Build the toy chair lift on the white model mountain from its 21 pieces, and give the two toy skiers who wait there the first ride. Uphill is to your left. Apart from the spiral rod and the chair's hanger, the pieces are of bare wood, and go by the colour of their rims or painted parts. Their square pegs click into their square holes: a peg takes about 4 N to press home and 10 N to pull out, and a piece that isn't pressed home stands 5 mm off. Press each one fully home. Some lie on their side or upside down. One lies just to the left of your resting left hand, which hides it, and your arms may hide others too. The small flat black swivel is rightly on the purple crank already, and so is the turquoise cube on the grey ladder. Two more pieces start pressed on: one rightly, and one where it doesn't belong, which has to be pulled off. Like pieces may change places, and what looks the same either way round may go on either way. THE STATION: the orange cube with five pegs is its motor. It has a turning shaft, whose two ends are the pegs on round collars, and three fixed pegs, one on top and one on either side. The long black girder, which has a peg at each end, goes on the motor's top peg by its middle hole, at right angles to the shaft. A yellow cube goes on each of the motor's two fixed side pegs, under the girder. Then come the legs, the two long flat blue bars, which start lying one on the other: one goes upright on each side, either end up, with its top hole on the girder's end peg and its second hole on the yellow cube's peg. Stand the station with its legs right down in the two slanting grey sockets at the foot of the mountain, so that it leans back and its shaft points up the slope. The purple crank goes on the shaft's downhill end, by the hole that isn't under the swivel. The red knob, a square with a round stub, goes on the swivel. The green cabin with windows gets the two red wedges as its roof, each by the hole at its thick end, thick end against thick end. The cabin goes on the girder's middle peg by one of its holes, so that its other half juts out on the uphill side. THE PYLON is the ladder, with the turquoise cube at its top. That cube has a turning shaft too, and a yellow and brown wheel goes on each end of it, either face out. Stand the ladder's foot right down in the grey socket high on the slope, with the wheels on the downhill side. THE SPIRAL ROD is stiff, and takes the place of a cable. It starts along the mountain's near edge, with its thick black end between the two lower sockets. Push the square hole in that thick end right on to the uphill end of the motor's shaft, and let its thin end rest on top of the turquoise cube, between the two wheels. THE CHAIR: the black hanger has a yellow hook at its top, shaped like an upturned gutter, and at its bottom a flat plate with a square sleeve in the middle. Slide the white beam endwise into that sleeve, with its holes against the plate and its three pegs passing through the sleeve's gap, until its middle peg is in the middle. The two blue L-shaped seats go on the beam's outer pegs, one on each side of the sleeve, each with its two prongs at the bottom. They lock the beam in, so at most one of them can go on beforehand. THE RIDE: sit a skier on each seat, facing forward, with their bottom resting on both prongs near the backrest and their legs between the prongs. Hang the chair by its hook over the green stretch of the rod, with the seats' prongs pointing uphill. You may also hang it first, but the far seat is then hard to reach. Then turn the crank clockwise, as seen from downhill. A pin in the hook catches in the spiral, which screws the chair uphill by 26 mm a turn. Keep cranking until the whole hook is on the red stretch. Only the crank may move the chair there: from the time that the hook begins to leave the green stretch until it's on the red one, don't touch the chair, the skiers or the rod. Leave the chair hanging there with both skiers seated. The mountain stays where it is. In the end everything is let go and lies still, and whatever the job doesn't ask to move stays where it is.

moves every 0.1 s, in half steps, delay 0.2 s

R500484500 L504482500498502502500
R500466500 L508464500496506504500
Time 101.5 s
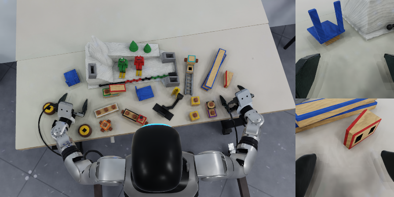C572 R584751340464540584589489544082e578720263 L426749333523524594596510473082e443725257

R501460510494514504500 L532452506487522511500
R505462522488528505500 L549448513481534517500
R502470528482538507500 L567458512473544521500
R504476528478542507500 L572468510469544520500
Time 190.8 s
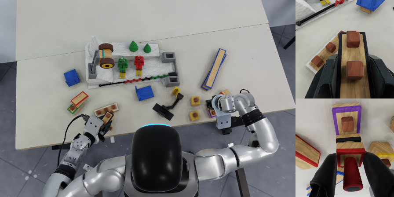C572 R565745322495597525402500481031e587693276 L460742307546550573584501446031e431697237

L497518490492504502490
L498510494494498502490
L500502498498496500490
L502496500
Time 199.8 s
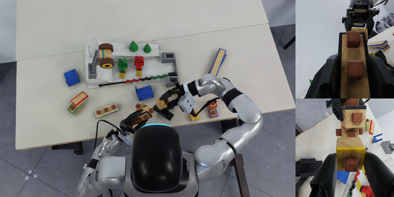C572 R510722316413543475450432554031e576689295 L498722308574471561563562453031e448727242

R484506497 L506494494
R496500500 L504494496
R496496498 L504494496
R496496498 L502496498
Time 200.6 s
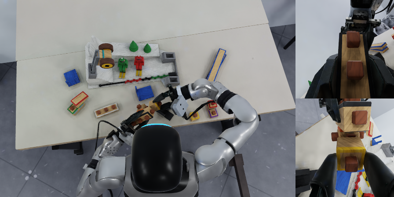C572 R506724315413543476451431553031e575692296 L499721307574470560563561453031e448727242

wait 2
R502494498498500502490
R504490496498498502490
R500494494
R496500494
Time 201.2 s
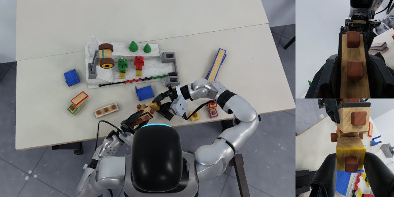C572 R506724315413543476451431553031e575692296 L499721307574470560563561453031e448727242

R494502496
R494506498
R494506498
R494504496
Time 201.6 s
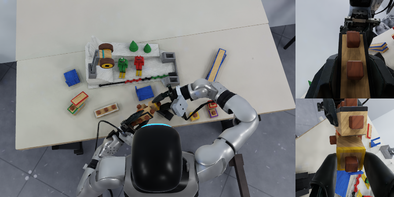C572 R505723314413542475452431554031e575692296 L499721307574470560563561453031e448727242

R494502498
R494498496
R492494498
R488490493
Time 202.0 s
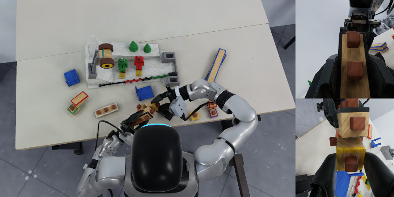C572 R504724314413542475452431554031e575692296 L498721307574470560563561453031e448727242

R486488493
R484486491
R486486491
R488488493
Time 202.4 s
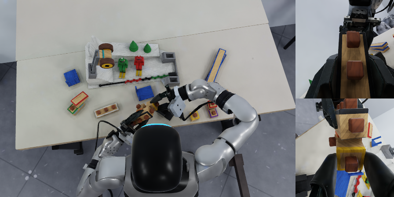C572 R504723314413543476451432554031e575691296 L498721307573470561564561453031e448727242

R490490493502498494490
R490490493507498486490
R492494494507500480490
R494498494507500478490
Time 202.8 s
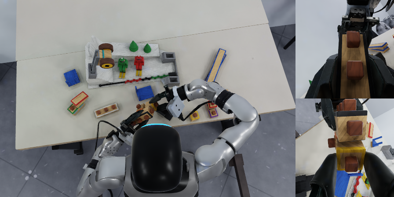C572 R503723314415547477448433553031e575690296 L498721307573470561564561453031e448727242

R496502496507500478490
R498502496507500478490
R496512498503500486490
R494522498496498494490
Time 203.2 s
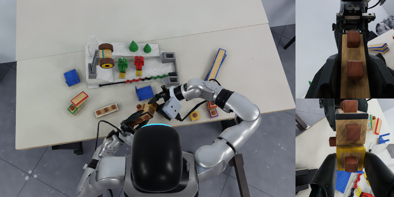C572 R503722313422559479440438550031e574686297 L498720307574470560564561453031e448727242

R492528496496492500490
R492528494500486502490
R494524494500488502490 L500492498
R496522494498492500490 L500490498
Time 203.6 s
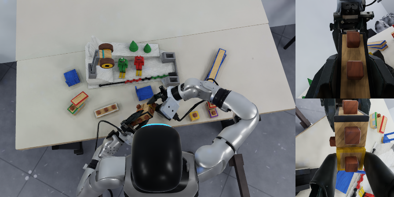C572 R501725314424561478437440549031e573686298 L498722308574472562563561452031e448727242

R499518490492500498490 L502488496504502496490
R501516490486506493490 L502488496504502496490
R501514490488504493490 L502488496504502496490
R501514490492500496490 L502488496506502496490
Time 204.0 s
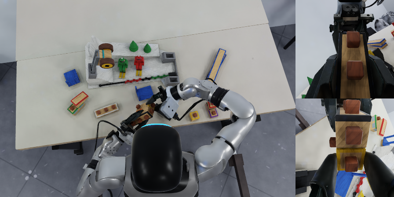C572 R501726314423559476438439549031e572688299 L498723308574473562563561452031e448727242

R502502492502498496490 L502488496506502496490
R508492494508500494490 L502488498504502496490
R510486497508502494490 L502490498
R510484499508502494490 L500496502
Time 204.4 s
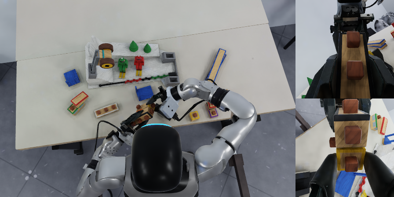C572 R501726313423559477438440551031e573688299 L498722307574472561563561452031e448727242

R506490500506502496490 L498502504
R504496502 L496506504
R504502504 L496508506
R504502504 L496508504
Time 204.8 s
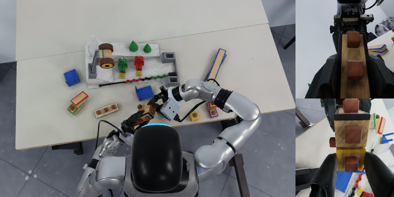C572 R502723313424561480438439549031e574685297 L499720307575469559563562453031e448727242

R504502504 L496508504
R502502502 L496508504
R502502502 L496508504
R502502502 L498506504
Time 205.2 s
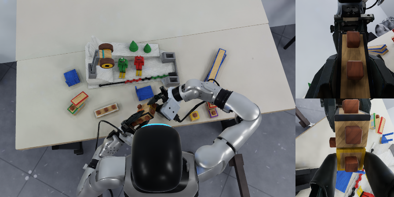C572 R502723313424561480438439549031e574685297 L499720307574469559563561453031e448727242

L498506504
L498506502
L498504502
L498504502
L498504502
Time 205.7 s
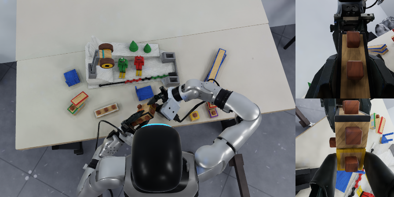C572 R502723313424562480438439549031e574685297 L499720307574469559563561453031e448727242

L498504502
L498504502
hold
R502500500500500500515
R502500500500500500515
R500500500500500500511
R494498498 L508490492506506498490
R494498498 L508490492504506498490
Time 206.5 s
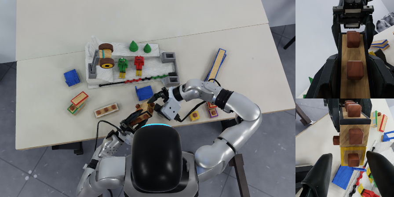C572 R503723313425563481437440549044e575685297 L498722308573472562564561453031e448727242

R496498498 L506494494
R498498498 L504498496
L502498498
hold
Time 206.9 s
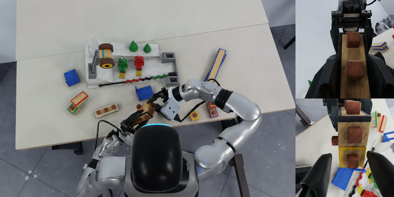C572 R503723313425563481437439549044e575684297 L498721307574470560563561453031e448727242

R514486503
R528474505
R545468520496512504500
R550468533494522508500
R548484545489540513500
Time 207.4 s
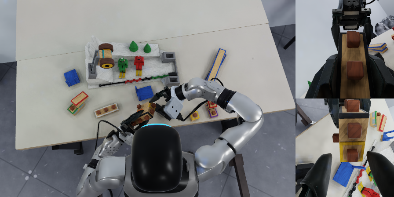C572 R506721314425563481437440550044e576683295 L499721307574470560563561452031e448727242

R541500548485552515500
R537510550483560515500
R537514550483562515500
R536518546481560515500
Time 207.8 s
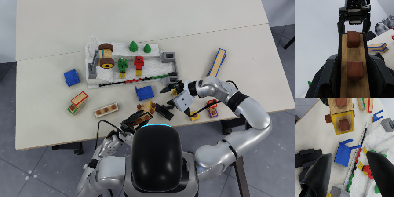C572 R515719323417556501460440569044e581682289 L499721307574470560563561452031e448727242

R538520544481562515500
R538520540481562515500
R542522538481562513500
R540522534481562513500
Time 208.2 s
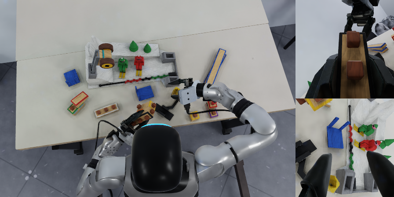C572 R520722330417550523489444582044e583681285 L499721307574470560563561452031e448727242

R542522534481562513500
R544524530479562513500
R545526528479562513500
R547526523479564513500
